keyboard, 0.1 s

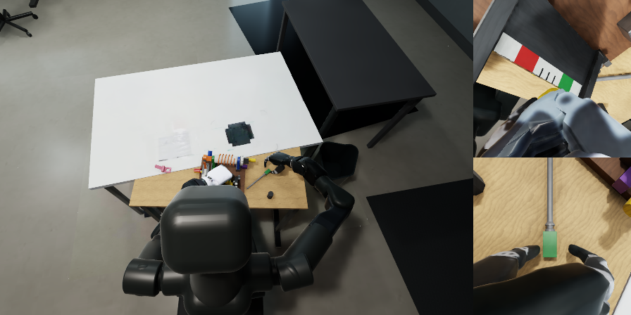R 181 1097 520, -37 88 -29, -64 -2 77, 32, tips -22 104 165, -24 157 181, -27 98 112, -46 102 113, -63 103 107. L -21 1044 417, 44 87 -23, 73 -20 66, 29, tips 47 109 158, 49 162 162, 42 111 103, 62 113 95, 77 117 89. Camera 1125, 1 88 47, 100 -2 0

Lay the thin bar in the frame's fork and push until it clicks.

R> f4 l1 x3 L> x29
